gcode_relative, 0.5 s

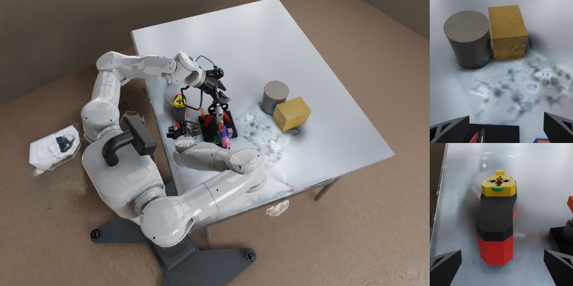R 301 223 111, 38 77 -52, 88 -47 -4, 69. L 479 137 301, 62 -25 -74, -35 -94 2, 69. Camera -6 -449 1199, 30 41 -86, 81 -59 0

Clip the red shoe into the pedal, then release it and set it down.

T1 G91 G1 X5.5 Y21.0 Z-12.1 A1.2 B-1.5 C-0.8 S70.3
T2 G91 G1 X5.3 Y-7.9 Z3.2 A0.8 B-0.2 C0.2 S69.6
